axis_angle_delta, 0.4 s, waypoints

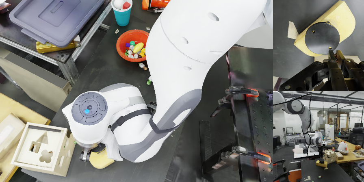R 662 78 117, 18 -1 -98, 9 100 1, 9. Camera 503 243 868, 2 -45 -89, -100 -7 1

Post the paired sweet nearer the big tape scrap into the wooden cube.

position: 2.0 0.4 -1.1; rotation: -0.46 -0.52 0.71 0.7; gripper: 0.0
